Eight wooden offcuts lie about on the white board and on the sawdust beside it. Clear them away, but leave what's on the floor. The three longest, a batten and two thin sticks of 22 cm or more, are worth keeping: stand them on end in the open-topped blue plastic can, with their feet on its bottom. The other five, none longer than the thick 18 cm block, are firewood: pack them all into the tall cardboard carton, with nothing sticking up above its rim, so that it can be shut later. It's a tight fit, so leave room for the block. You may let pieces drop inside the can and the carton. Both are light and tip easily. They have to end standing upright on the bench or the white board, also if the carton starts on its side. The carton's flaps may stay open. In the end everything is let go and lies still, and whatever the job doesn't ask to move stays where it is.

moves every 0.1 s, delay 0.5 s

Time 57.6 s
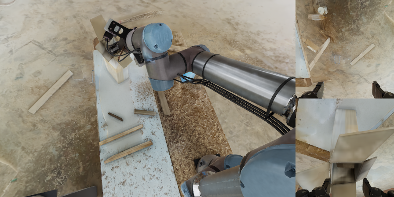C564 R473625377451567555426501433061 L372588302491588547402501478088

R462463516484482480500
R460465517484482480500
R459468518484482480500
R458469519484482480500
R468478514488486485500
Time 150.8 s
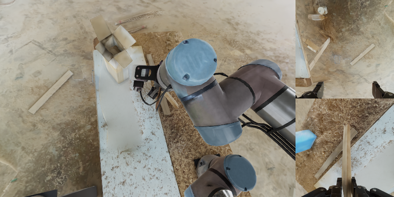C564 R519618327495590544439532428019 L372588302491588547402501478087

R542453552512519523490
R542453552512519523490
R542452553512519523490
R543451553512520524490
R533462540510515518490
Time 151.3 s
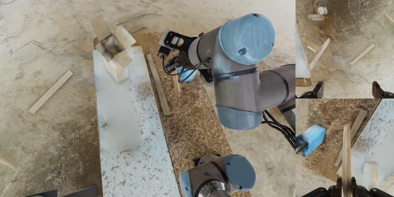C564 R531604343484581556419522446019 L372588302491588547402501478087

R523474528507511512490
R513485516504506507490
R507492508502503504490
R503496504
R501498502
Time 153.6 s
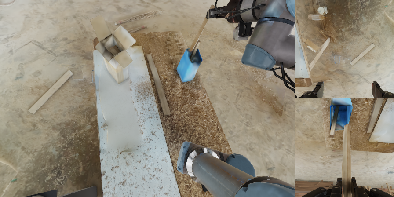C564 R568593392478565573404499473019 L372588302491588547402501478087

hold
hold
hold
R499511502
R499540509498500498490
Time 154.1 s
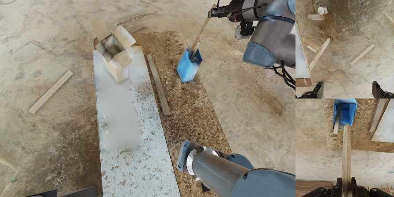C564 R570594394478565573404499473019 L372588302491588547402501478087

R498579515496500496490
R495618516493500494490
R495603513494500495490
R492615506493500494490
R490612498493500494490
R490597494494500494490
R492571493495500496490
R494545494497500497490
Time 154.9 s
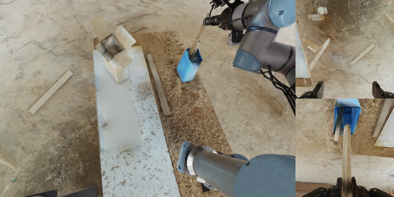C564 R570608397480567572404501473019 L372588302491588547402501478087

R496525496
R498513498
R499507499
R499504499
R499503499
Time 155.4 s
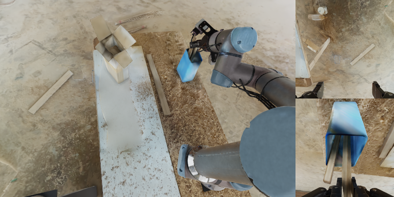C564 R567638397484572568404505473019 L372588302491588547402501478087

hold
hold
hold
hold
hold
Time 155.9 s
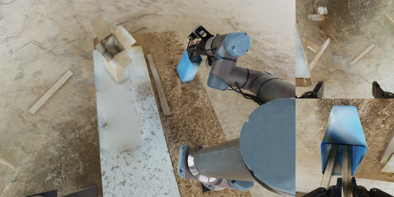C564 R567642397485573567404506473019 L372588302491588547402501478087

R501499500500500500514
R501499500500500500514
R501499500500500500514
R500499501500500500514
R500499501500500500508
R500498501
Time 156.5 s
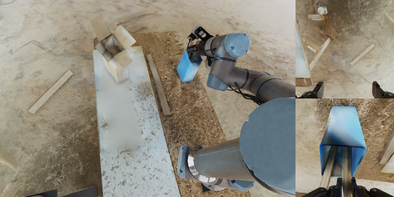C564 R566643396485573567404506473019 L372588302491588547402501478087

hold
hold
hold
hold
hold
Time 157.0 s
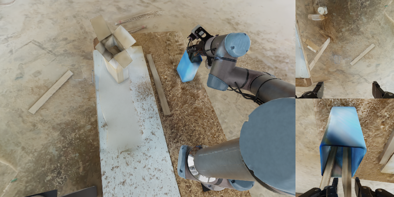C564 R566643396485573566404505473033 L372588302491588547402501478087

hold
R500498499
R500496497
R500492496495500499500
R500489494489500498500
R499487493482500496534
R497485492477501495534
R495485491473501494534
R494484491471501493534
R493484491470501493520
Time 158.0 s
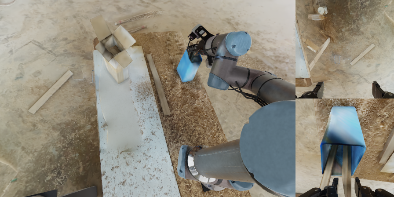C564 R567642396485574566404505473033 L372588302491588547402501478087

R492485491469501493507
R491486491469501493500
R490486492468501493500
R490486492468501493500
R489487493468501493500
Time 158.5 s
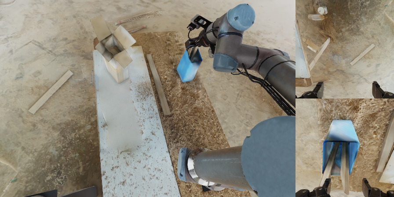C564 R566637394490588547404504472063 L372588302491588547402501478087

R489487493468501492500
R488487493469501492500
R488487493469501492500
R487487494469501493500
R487488494469502493500
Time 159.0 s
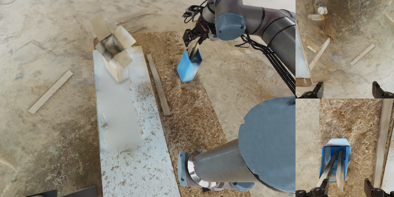C564 R563633392498599517404503472066 L372588302491588547402501478087

R487488495468502493500
R486488495468502493500
R486488495468501492500
R486489495468501492500
R485489495468501492500
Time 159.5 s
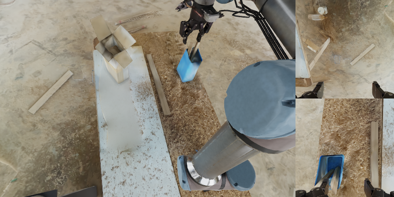C564 R560629390506599484404502473066 L372588302491588547402501478087

R489492497476501494500
R492495498484501496500
R496498499491500498500
R498500499495500499500
hold
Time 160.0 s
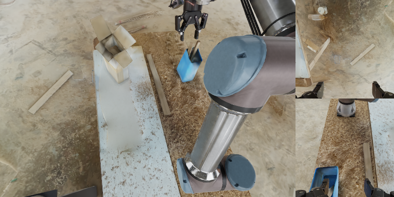C564 R556624388513588453403501474066 L372588302491588547402501478087

R499502500
R499502500
R500502501
hold
hold
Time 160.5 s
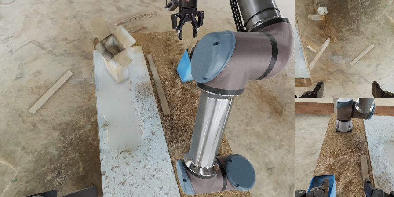C564 R554622388517578440403501475066 L372588302491588547402501478087

hold
hold
hold
hold
hold
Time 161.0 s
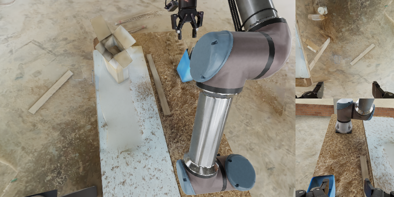C564 R553623388517577439403501474066 L372588302491588547402501478087

hold
R493511502
R476543509
R453586514
R429631513
R438616510
R430632501499501501500
R449597498
R447602491
R455586489
R467565490
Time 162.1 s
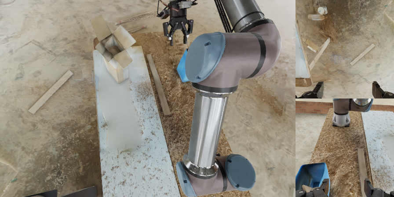C564 R545639391517577439403501474066 L372588302491588547402501478087

R478543492
R487525495
R493513497
R496507498
R498504499
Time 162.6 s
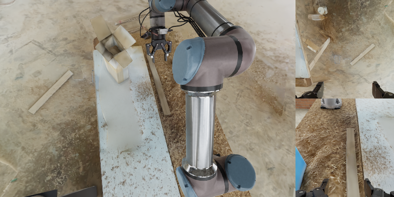C564 R528671390516577439403500475066 L372588302491588547402501478087

hold
hold
hold
R501498501
R501498501
